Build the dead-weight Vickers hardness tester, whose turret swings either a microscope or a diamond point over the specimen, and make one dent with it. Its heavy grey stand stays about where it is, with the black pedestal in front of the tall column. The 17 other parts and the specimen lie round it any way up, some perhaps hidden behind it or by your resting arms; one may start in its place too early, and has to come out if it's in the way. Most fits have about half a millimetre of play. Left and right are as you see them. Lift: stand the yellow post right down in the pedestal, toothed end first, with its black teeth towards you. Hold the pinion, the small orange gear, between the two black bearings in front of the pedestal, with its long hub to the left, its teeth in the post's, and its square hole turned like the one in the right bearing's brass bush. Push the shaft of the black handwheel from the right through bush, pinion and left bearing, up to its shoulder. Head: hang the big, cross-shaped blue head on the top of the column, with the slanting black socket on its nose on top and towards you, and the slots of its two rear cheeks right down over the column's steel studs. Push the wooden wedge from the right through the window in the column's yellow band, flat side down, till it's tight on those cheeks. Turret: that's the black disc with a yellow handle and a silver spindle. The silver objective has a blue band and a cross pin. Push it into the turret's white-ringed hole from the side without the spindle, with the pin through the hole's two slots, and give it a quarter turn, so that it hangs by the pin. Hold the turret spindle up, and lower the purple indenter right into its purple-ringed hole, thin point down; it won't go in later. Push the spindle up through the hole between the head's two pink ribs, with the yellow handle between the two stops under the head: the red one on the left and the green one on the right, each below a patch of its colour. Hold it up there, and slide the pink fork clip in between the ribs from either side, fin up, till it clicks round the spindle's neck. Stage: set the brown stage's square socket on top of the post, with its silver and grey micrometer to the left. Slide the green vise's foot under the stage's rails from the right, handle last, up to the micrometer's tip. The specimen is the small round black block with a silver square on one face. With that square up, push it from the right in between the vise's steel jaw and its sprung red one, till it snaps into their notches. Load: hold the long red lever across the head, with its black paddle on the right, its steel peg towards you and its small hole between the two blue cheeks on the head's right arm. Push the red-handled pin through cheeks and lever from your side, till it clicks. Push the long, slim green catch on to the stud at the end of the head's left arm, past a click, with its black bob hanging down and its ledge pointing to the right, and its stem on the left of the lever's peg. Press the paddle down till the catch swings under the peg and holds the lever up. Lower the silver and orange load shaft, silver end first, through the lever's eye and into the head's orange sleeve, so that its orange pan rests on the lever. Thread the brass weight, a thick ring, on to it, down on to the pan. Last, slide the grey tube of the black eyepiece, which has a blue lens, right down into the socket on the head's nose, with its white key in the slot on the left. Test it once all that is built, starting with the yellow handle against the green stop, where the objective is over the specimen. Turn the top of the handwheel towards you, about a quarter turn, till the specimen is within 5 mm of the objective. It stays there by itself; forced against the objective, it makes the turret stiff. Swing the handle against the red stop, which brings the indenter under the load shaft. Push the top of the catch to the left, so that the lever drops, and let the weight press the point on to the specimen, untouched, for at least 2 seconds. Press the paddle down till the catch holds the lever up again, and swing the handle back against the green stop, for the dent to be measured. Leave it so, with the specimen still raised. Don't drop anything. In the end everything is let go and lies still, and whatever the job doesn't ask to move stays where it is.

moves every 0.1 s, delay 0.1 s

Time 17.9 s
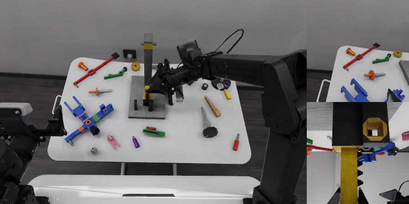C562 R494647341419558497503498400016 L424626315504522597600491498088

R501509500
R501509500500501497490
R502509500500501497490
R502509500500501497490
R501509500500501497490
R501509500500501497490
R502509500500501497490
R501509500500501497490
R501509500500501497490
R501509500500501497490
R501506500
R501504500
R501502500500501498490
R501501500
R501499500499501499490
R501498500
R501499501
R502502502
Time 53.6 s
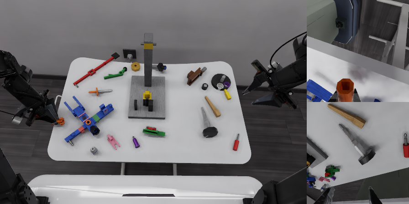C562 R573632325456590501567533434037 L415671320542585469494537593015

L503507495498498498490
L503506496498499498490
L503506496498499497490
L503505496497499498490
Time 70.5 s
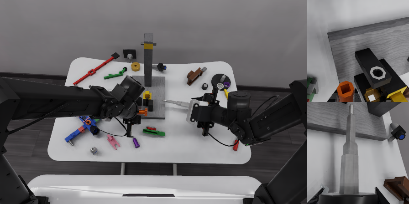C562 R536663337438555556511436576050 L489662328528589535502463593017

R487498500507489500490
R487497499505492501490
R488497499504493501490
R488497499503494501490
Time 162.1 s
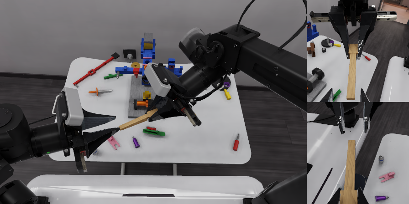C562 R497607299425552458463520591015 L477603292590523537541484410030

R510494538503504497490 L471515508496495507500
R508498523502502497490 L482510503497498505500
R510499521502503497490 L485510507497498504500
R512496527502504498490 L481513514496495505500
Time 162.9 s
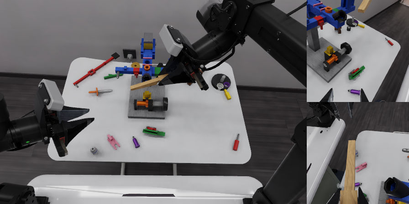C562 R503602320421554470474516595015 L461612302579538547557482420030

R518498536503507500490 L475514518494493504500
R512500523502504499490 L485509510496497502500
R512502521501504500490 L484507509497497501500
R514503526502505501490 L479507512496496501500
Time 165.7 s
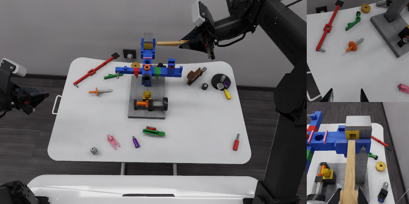C562 R521614363413549502503501600015 L419630328552561560583479449030

hold
hold
hold
hold
R501501500499500499490
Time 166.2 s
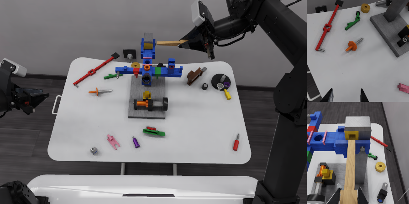C562 R520614363413549502503500600015 L419630328552561560583479448030

R498501500
R496502499
R494501500
R494501500
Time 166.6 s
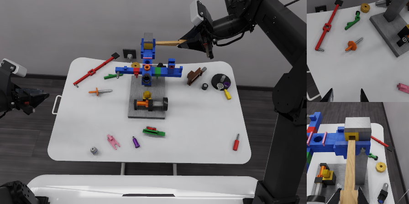C562 R519614363413549501502501600015 L419631328552561559583479449030

R496501500
R498501500
R498500501
R498500500
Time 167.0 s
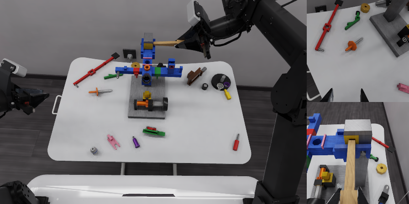C562 R518615363413550501502501600015 L419630328552561559583479449030

R496501500
R494502501
R496501500
R498501500
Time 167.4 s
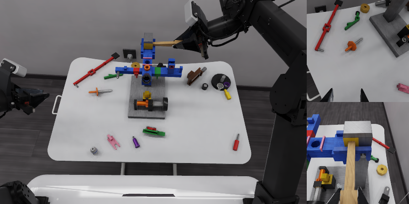C562 R516615363413550501502501600015 L420630328553561559583479448030

hold
hold
hold
hold
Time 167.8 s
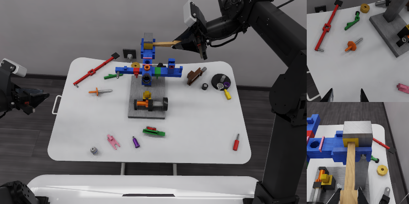C562 R516615363413550501502502600015 L420630328553561559583479448030

R499499500499501499490
R497499500
R491499500
R487498500500500500490
R485498500
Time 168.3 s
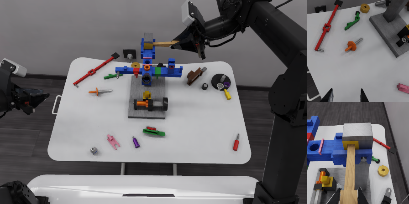C562 R514615363413550501503503600015 L420630328553561559583479448030

R486498500
R487497499500499501490
R488497499
R489497499
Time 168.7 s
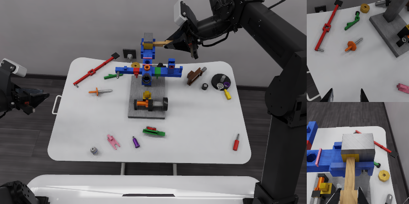C562 R509615363414550501503503600016 L420630328553561559583479448030

R492498499
R492497499
R490497498
R488497498500498503490
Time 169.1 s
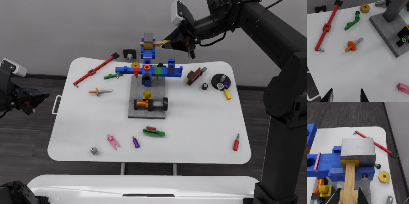C562 R507615363414551501503503600016 L420630328553561559583479448030

R488496498500498503490
R489496498501497503490
R489496498501497503490
R489496498501497503490
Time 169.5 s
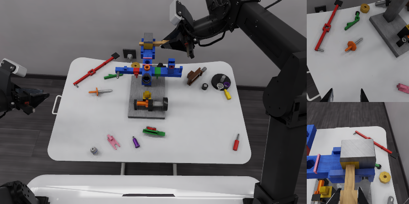C562 R507615363414551501504504600016 L420630328553561559583479448030

R489496498502497503490
R489496498502497503490
R489496498502497503490
R490496498502497503490
R490496499502497503490
R490496498502497503490
R490496498502498503490
R490496498502498503490
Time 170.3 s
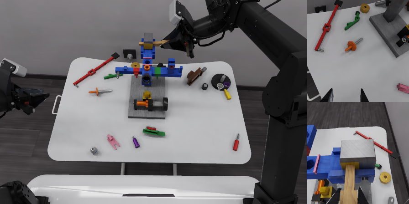C562 R507615363414551501503504600016 L420630328553561559583479448030

R491496498501498502490
R492496498501498502490
R492496498501498502490
R492496498501498502490
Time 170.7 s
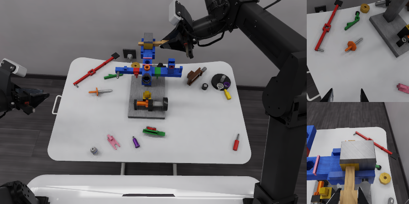C562 R506615363414551501504504600015 L420630328553561559583479448030

R492496498501498502490
R492496498501498502490
R492496498501498502490
R492496498501498502490
R492496498501498502490
R492496498501498502490
R492496498501498502490
R493497498501498503490
R493498499502499503490
R492497499502499501490
R492495499501499498490
R493496499501498499490
R493497498501498502490
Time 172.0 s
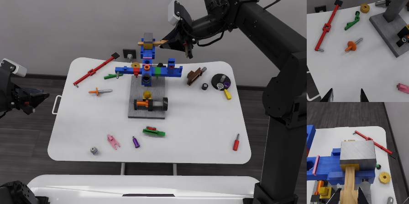C562 R506615363415552502504503600015 L420630328553561559583479448030

R494497499501498504490
R494497499501498504490
R493496499501498503490
R493496499501498503490
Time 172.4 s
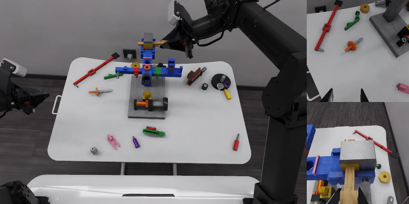C562 R506615363415552502504503600015 L420630328553561559583479448030

R493496499501498503490
R493496499501498503490
R493496499501498503490
R493496499501498503490
R493496499501498503490
R493496499501498503490
R493496499501498503490
R493496499501498503490
R493496499501498503490
R493497499502498503490
R493498499502498503490
R493496499502498501490
R493494499501498499490
R493496499
R493497499502498502490
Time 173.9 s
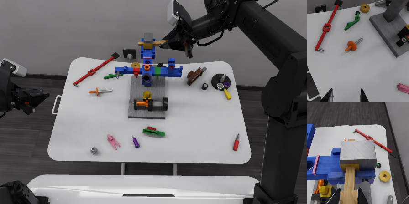C562 R506615363416554501504503600015 L420630328553561559583479448030

R494497499502498504490
R493496499502498504490
R493496499501498503490
R493496499501498503490
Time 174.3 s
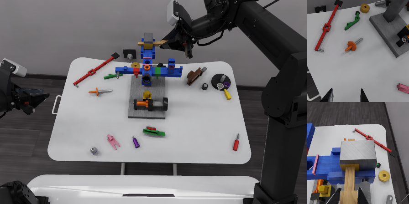C562 R506615363416554502504503600016 L420630328553561559583479448030

R493496499501498503490
R493496499501498503490
R493496499501498503490
R493496499501498503490
R493496499501498503490
R493496499501498503490
R493496499501498503490
R493496499501498503490
R493496499501498503490
R493495499501498501507
R493494499501498500500
R493494499
R493493499502498500500
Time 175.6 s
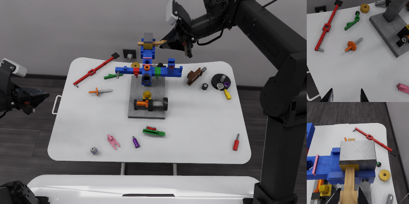C562 R506615363417555501504504600016 L420630328553561559583479448030

R493495499502498502500
R493496499503498505500
R493495499503498505500
R493494498502498503500
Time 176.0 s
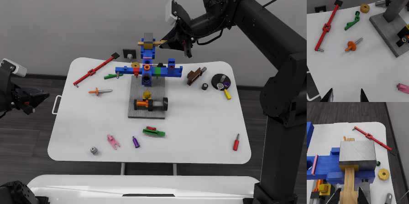C562 R506615364417555502504502600016 L420630328553561559583479448030

R494494498
R494495498
R495495498
R495495498501498502500
R494495498501498502500
R495495498500498502500
R495495498501498503500
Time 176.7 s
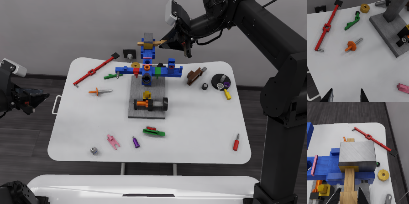C562 R506615364417556502504502600016 L420630328553561559583479448030

R495495498501498503500
R495495498501498503500
R495495498501498503500
R495495498501498503500
R495495498501498503500
R495495498501498503500
R494494498501498501500
R493493498501499500500
R493495498
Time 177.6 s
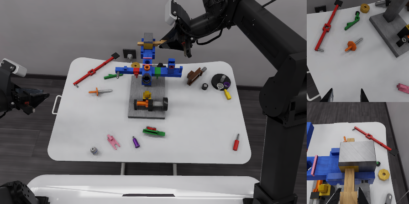C562 R505616364418557502504502600016 L420630328553561559583479448030

R493496498501498503500
R494496498501498503500
R494495498501498503500
R494495498501498503500
R493495498501498503500
R493495498501498503500
R493495498501498503500
R494495498501498503500
R494495498501498503500
R494495498501498503500
R493495498501498503500
R494495498501498503500
R494495498501498503500
R493495498501498503500
R497497499501499502504
R500499500500500500500
R500499500500500500522
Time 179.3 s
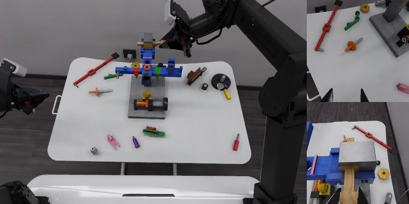C562 R505616364418557502504502600016 L420630328553561559583479448030

R499499500500500500522
R503501500499500499514
R511505503498502498500
R514507503498503497500
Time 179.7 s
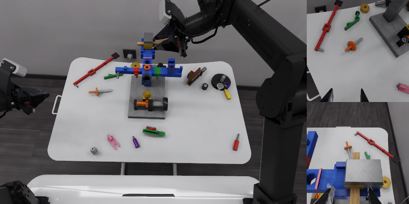C562 R501613363416555500501500600036 L420630328553561559583479448030

R513507502498503497500
R509506501498502497500
R510500501
R512495501
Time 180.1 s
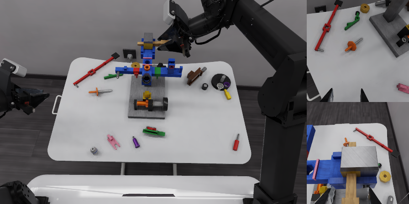C562 R505614363417556501503503600036 L420630328553561559583479448030

R516492500
R520491500
R520490499
R519488498
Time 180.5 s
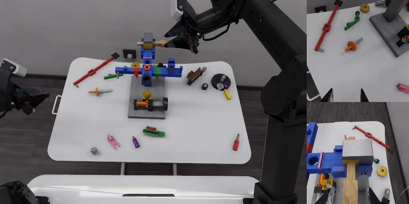C562 R511610364418557502504502600036 L420630328553561559583479448030

R525499499497504499500
R532510500495509498500
R530512502496510497500
R528515505498513496500
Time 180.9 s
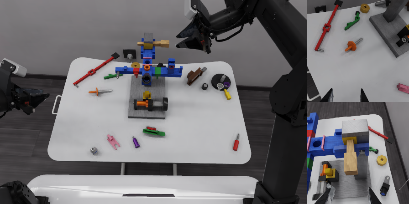C562 R522612364420559506512507599036 L420630328553561559583479448030

R527521505497515496500
R523520506498513496500
R524521507498514495500
R526523506498515495500
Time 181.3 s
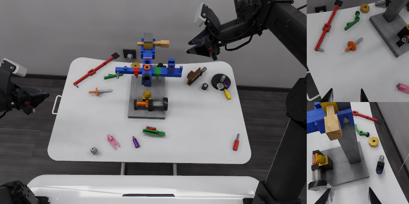C562 R531620364424564515528510595036 L420630328553561559583479448030

R523520505498514496500
R524520506498514495500
R527522506498516495500
R523519505498514495500
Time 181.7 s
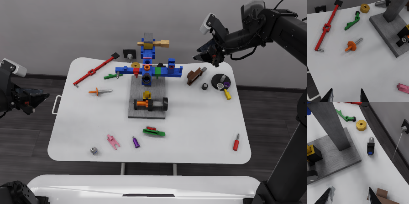C562 R539629364432569525544512589036 L420630328553561559583479448030

R525519505498515495495
R528521505498516495495
R522517504499513496500
R525517505499515495500
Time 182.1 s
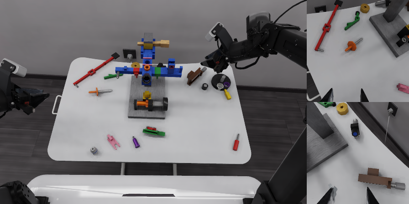C562 R548638365441574533560513579032 L420630328553561559583479448030

R528519504498517494500
R522515504498513495500
R524517504498515495500
R527520504498518494500
